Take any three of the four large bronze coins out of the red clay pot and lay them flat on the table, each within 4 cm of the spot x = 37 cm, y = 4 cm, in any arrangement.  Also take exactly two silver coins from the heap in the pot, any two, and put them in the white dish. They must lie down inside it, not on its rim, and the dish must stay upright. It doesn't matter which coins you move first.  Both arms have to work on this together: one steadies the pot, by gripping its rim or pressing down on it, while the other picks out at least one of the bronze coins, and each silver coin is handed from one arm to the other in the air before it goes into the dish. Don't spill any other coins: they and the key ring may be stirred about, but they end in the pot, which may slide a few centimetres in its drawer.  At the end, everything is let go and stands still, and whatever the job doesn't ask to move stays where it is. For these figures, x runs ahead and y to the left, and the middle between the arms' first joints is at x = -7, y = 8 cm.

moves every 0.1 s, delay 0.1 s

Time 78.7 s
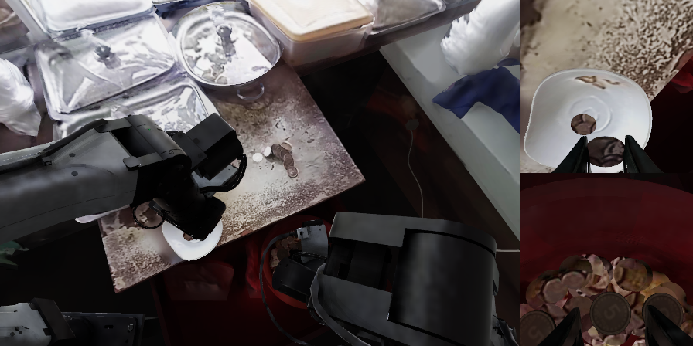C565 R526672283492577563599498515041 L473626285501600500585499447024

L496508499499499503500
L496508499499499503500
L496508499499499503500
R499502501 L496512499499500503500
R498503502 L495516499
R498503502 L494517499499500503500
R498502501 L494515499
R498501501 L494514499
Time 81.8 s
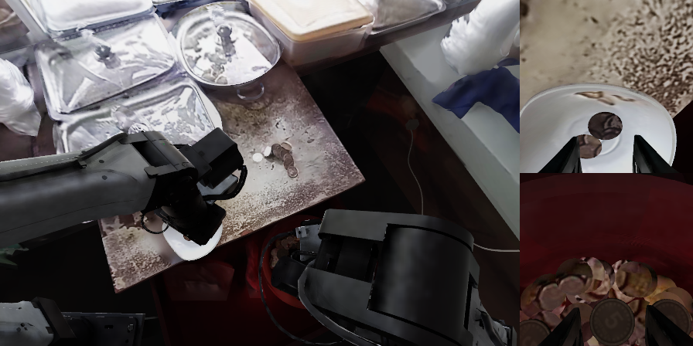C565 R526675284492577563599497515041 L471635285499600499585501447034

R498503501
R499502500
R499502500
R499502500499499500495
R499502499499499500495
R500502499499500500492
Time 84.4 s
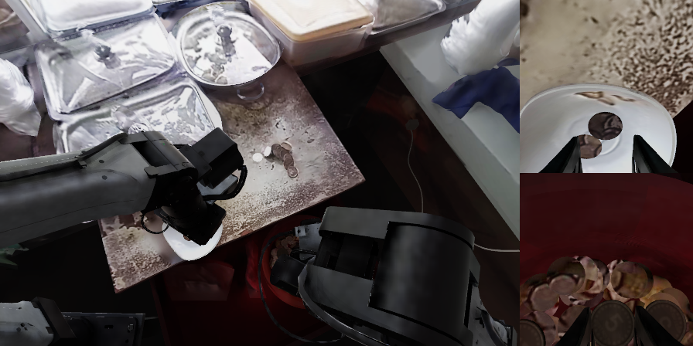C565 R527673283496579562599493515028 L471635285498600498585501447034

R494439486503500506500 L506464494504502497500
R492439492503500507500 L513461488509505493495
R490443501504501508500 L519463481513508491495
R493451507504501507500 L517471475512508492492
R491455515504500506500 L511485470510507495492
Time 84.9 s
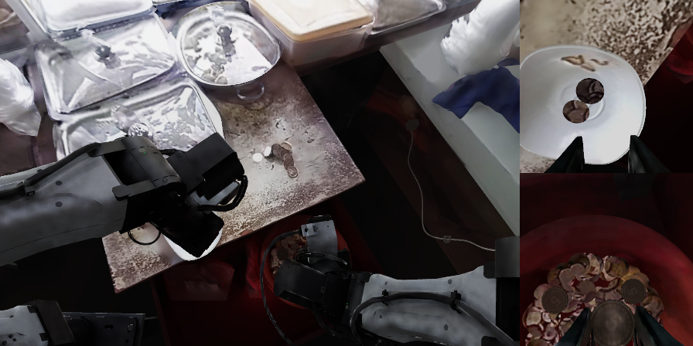C565 R528653279494580560598494517028 L474624278502600506580502439027

R486455523504498505500 L509494470510507496492
R485454528503497504500 L512497470512508495492
R487466520503496504500 L509495481509504495492
R487468523503495503500 L512499487509503494492
R489469526502494502500 L517504490511505494494
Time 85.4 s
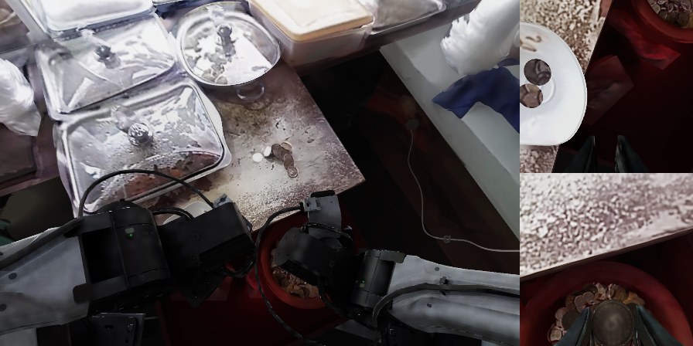C565 R526641287492579561598497517028 L478625268508598517572506431012

R486462534503494503500 L519508486512508494500
R486468525503494503500 L512504491508505496500
R487473527503493502500 L512507494508505497500
R488477531502493501500 L519511496510507496500
R487476540502494501500 L522517493511509496500
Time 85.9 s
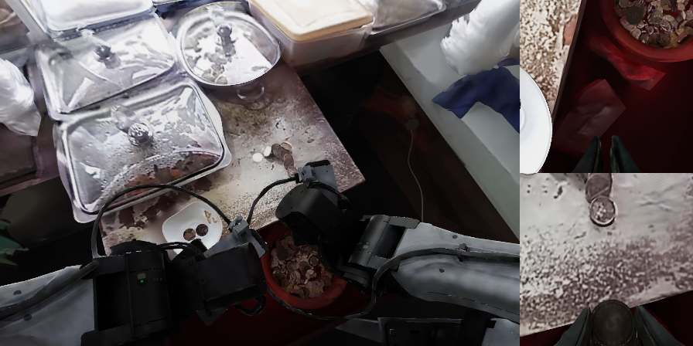C565 R523632300489578561598498520028 L487629264519594527564509424008

R488483527502494500500 L511514495508506499500
R489487527501493500500 L511513495509507500500
R489488532501494500500 L517513495511509498500
R487486541502494501500 L521517493512511498500
R488487530502494501500 L512513495509508500500
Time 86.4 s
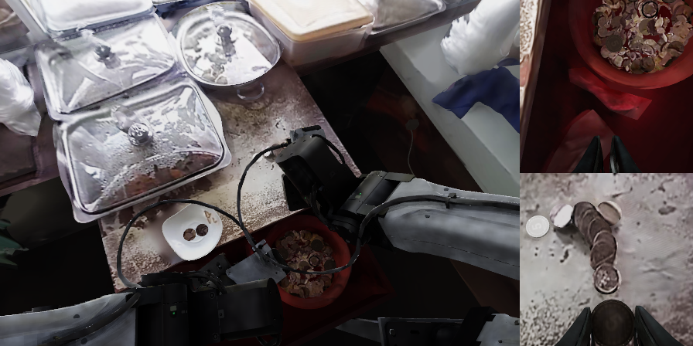C565 R520629314487579560597498524028 L495636262528589536557515419008

R488487531502494501500 L512513496510509500500
R486485536502494501500 L518513496511510498500
R486484543502494501500 L521517493512512498500
R489487530502495501500 L512514494510509500500
R489491530502495501500 L513514494510509500500
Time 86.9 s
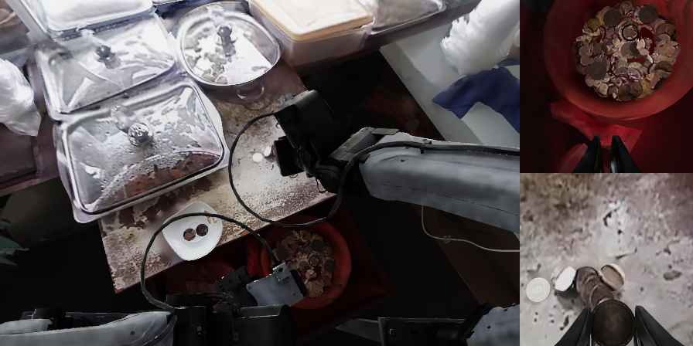C565 R517627328484578560596499527028 L503643261537583542548522415008

R488495534502495501500 L519515494512511498500
R488495538502495501500 L521518493512512499500
R490502537501496500500 L516522494512511501500
R489506537502496501500 L515523495512510500500
R491506528501497501500 L511518495509508501500
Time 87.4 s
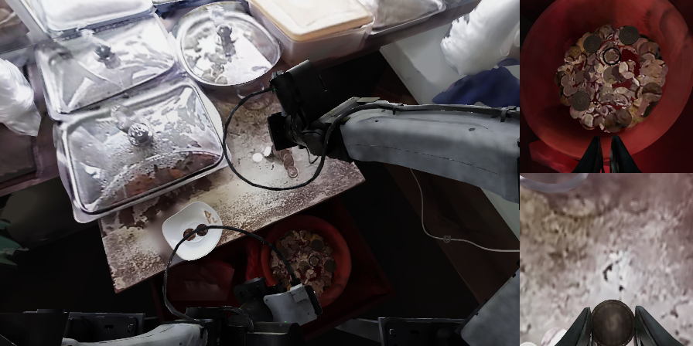C565 R513631343482579559595499530028 L513651259548574547539530413008

R492509523502497501500 L505519497507506503500
R490507523503497501500 L507517498505504501500
R491505519503498502500 L506515498503503501500
R494503513503498501500 L505510498502503501500
R495495509503499502500 L504507496501503500500
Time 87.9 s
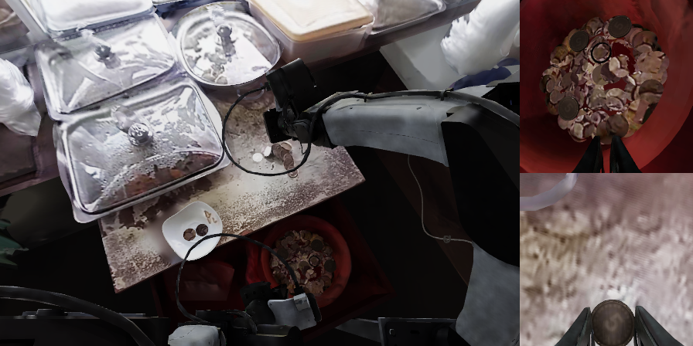C565 R512639349482580558595498531028 L513660259547573549534536413008

R495490508503499502500 L501508494500503502500
R495490506503499502500 L496512493499503504500
R496490506503499501500 L493515493498503505500
R496490506503499501500 L491517492498503506500
R496490506503499501500 L490517492497503507500
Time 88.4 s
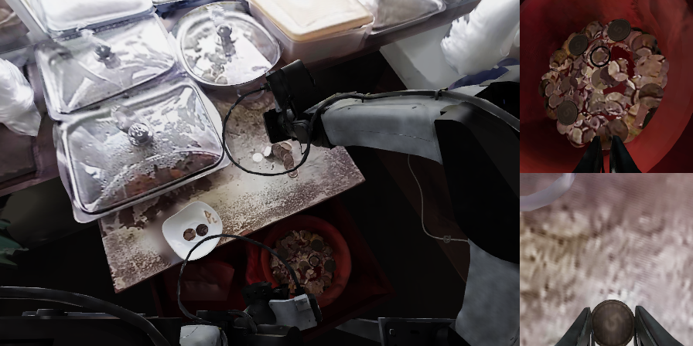C565 R512639349482579558595498532028 L514660260549571550534537414008

R496490506503499501500 L489519491497503508500
R496490506503499502500 L487522490496504508500
R497492505 L486524489496504509500
R498494503 L483526489495504510500
R498495502 L483527489495504510500
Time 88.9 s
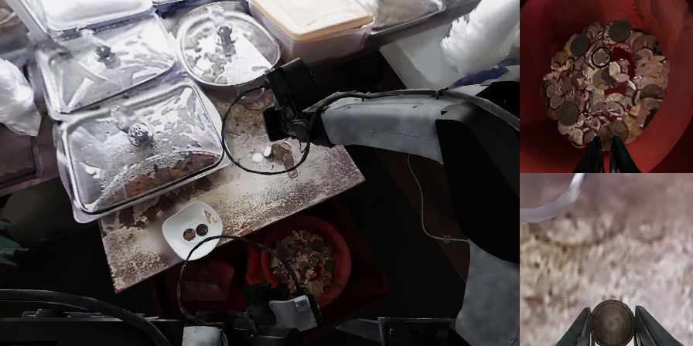C565 R511638350481578559595499532028 L514660260549571551535538414008

R498495502 L483526489495504510500
R498495502 L483526489494504510500
R498495502 L483526489494504510500
R498495502 L484526489494504510500
R499495502 L484526489494504510500
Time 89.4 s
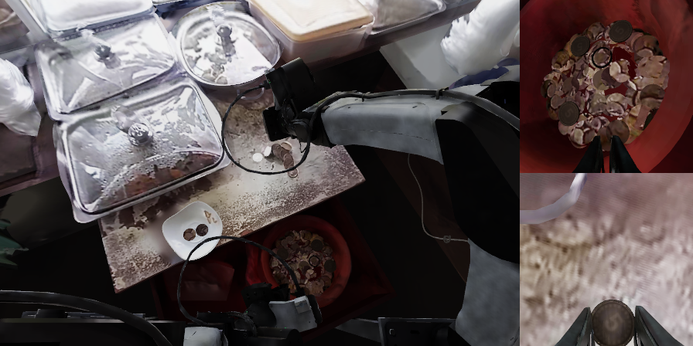C565 R511638350481578559595499532028 L514660260549571551535538414008

R499495501 L484526489494504510500
R499496501 L484526489494504510500
R500496501 L484526489494504510500
R499496501 L484526489494504510500
R499496501 L484526489494504510500
R500496501 L484526489494504510500
R500496501 L484526489494504510500
R500496501 L484526489494504510500
R500496501 L484526489494504510500
R500496501 L484526489494504510500
R500496501 L484526489494504510500
R500496501 L484526489494504510500
R499496501 L484526489494504510500
R499496501 L484526489494504510500
R499496501 L484526489494504510500
R499496501 L484526489494504510500
R499496501 L484526489494504510500
R499497500 L484526489494504510500
R500497500 L484526489494504510500
R500498500 L484526489494504510500
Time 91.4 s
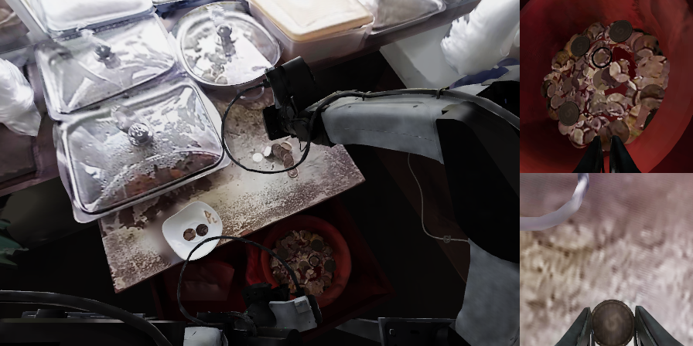C565 R511637351480578560595499533028 L514660260549570551535538414008

R500501501 L484526489494504510500
R500505502 L484526489494504510500
R499507502 L484526489494504510500
R500510502 L484526489494504510500
R501512500 L484526489494504510500
R501512499 L484526489494504510500
R502514498497500498514 L484526489494504510500
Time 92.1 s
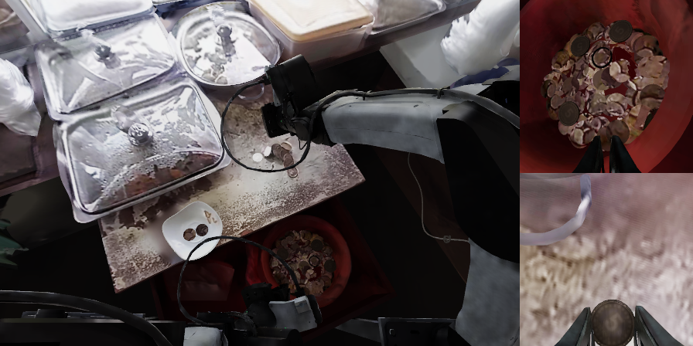C565 R510636352479576562595500533028 L514660260549570551535538414008

R502514498497500498509 L484526489494504510500
R502514498497500498500 L484526489494504510500
R503516496497500498500 L484526489494504510500
R503517496497500498500 L484526489494504510500
R503517496497500497500 L484526489494504510500
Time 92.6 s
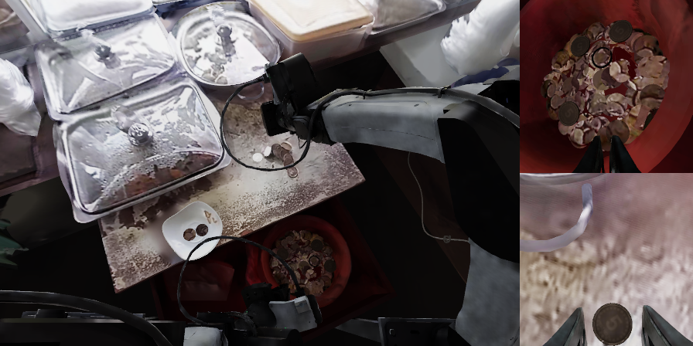C565 R510635353479575562594500533037 L514660260549570551535538414008

R503517496497500497500 L484526489494504510500
R503507495497500498500 L484526489494504510500
R503498494497500498500 L484526489494504510500
R504492492497500498500 L484526489494504510500
R502484492 L484526489494504510500
R502473485500496500500 L484526489494504510500
R502467477501493500500 L484526489494504510500
R504473464501487500506 L484526489494504510500
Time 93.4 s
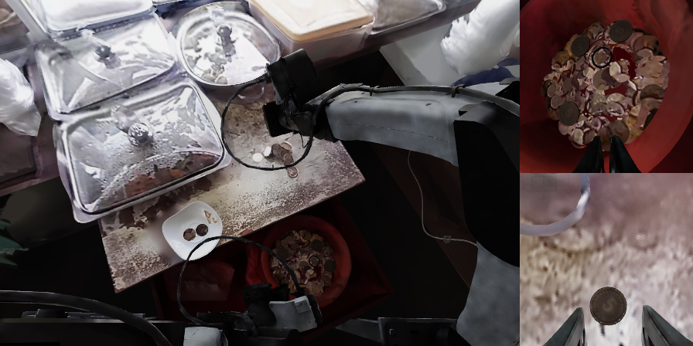C565 R512632350479578560594499534037 L514660260549570551535538414007

R508489453498483498506 L484526489494504510500
R506503457497484497500 L484526489494504510500
R504506457497482497500 L484526489494504510500
R504505453497481497500 L484526489494504510500
R503504457497482498500 L484526489494504510500
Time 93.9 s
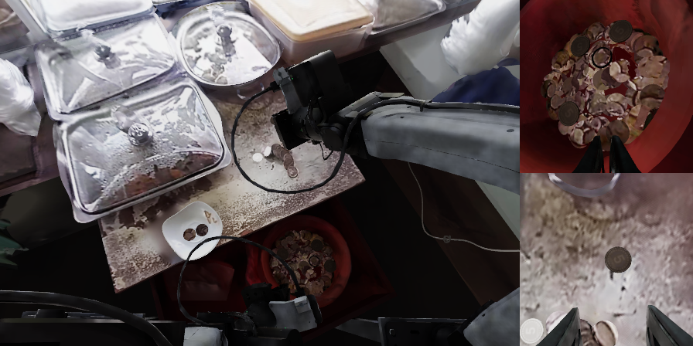C565 R515625337470577556587498549042 L514660260549570551535538414007

R502502456498481499500 L484526489494504510500
R503504451498479498500 L484526489494504510500
R504506454497481498500 L484526489494504510500
R503505453498480498500 L484526489494504510500
R504507449497478497500 L484526489494504510500
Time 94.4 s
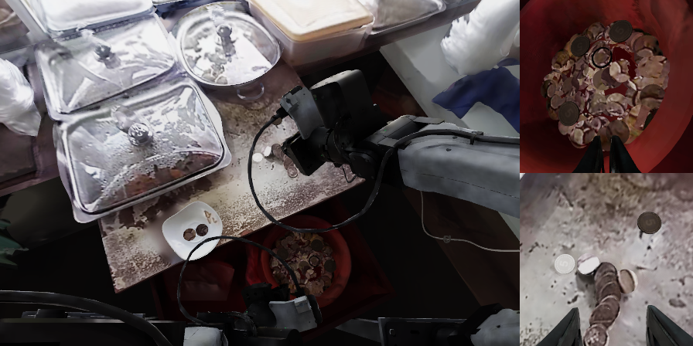C565 R517622322458577548573497568042 L514660260549570551535538414007

R504509452496481497500 L484526489494504510500
R503508451496480498500 L484526489494504510500
R504508447496478498500 L484526489494504510500
R504509451496480497500 L484526489494504510500
R503509450497479498500 L484526489494504510500
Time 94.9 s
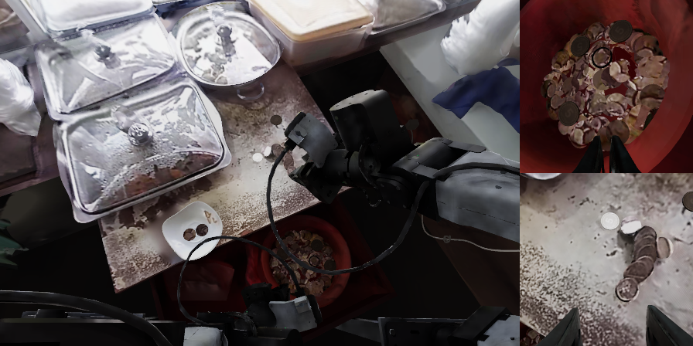C565 R519621307450579537556496583042 L514660260549570551535538414007

R504510447497478498500 L484526489494504510500
R505512452496481497500 L484526489494504510500
R504519456496478498500 L484526489494504510500
R505528456496476497500 L484526489494504510500
R506541456495474496500 L484526489494504510500
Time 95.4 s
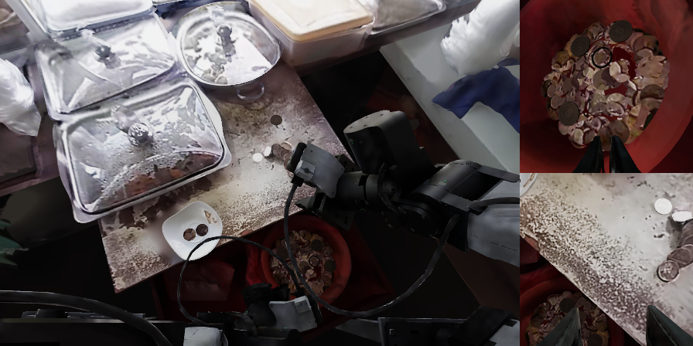C565 R520622293444579524534495594042 L514660260549570551535538414007

R505547462496474497500 L484526489494504510500
R504541471496479498500 L484526489494504510500
R506546470494479497500 L484526489494504510500
R506547472495479498500 L484526489494504510500
R507544474495481497500 L484526489494504510500
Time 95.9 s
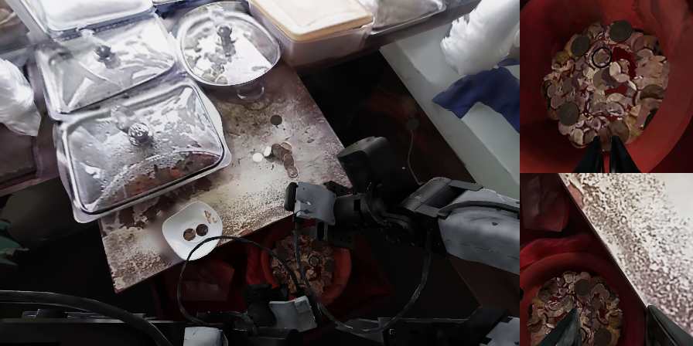C565 R520636286441580509508495600042 L514660260549570551535538414007

R506546472494482497500 L484526489494504510500
R503546475495483498500 L484526489494504510500
R504542474494486498500 L484526489494504510500
R502543474494489498500 L484526489494504510500
R497543477495492499500 L484526489494504510500
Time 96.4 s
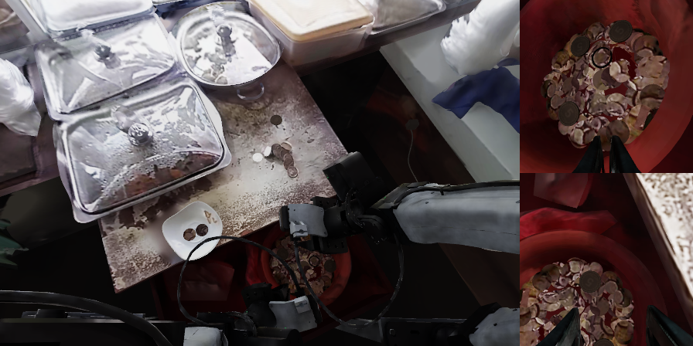C565 R519650284442581500490494599042 L514660260549570551535538414007

R498541475493494497500 L484526489494504510500
R500538474492496496500 L484526489494504510500
R499531479493498497500 L484526489494504510500
R499529481493499497500 L484526489494504510500
R500524484494500497500 L484526489494504510500
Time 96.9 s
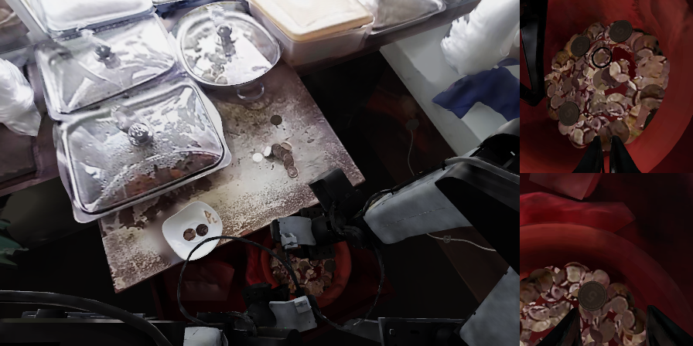C565 R515663281442581495484495599042 L514660260549570551535538414007

R500520486494500498500 L484526489494504510500
R501518487495501498500 L484526489494504510500
R501518487495501497500 L484526489494504510500
R502517486494501497500 L484526489494504510500
R503516487494501497500 L484526489494504510500
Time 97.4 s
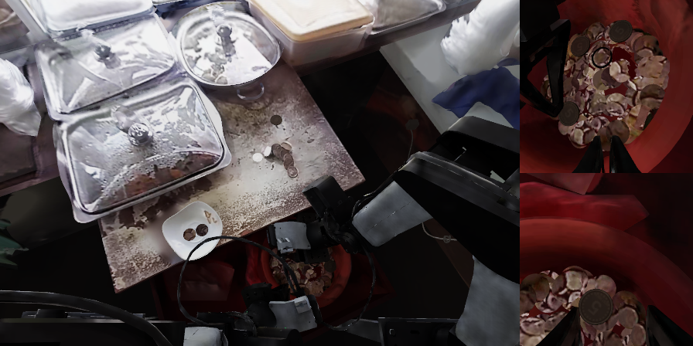C565 R514667281442581494484495599042 L514660260549570551535538414007

R503516488495501497500 L484526489494504510500
R502515488495501497500 L484526489494504510500
R503513488495501497500 L484526489494504510500
R504511488495501497500 L484526489494504510500
R505509488496501497500 L484526489494504510500
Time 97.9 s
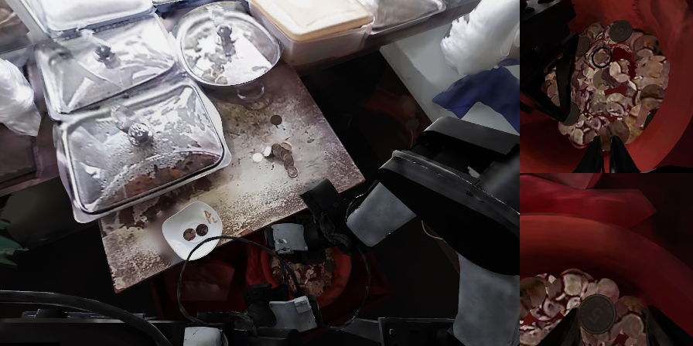C565 R513670281442581494484496599042 L514660260549570551535538414007

R504508488496501497500 L484526489494504510500
R505508488496501497500 L484526489494504510500
R505508488496500497500 L484526489494504510500
R505508489496500497500 L484526489494504510500
R505508489496500497500 L484526489494504510500
R505508489496500497500 L484526489494504510500
R505508489496500497500 L484526489494504510500
R505508489496500497500 L484526489494504510500
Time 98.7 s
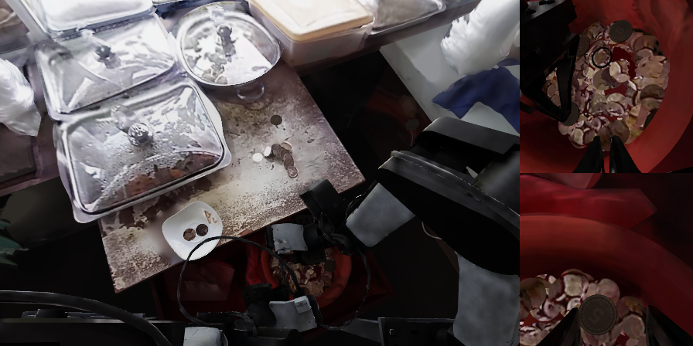C565 R513670280442581494485496599042 L514660260549570551535538414007

R505507489497500497500 L484526489494504510500
R504505491497501498500 L484526489494504510500
R504504494498501498500 L484526489494504510500
R505503494 L484526489494504510500
R504503495 L484526489494504510500
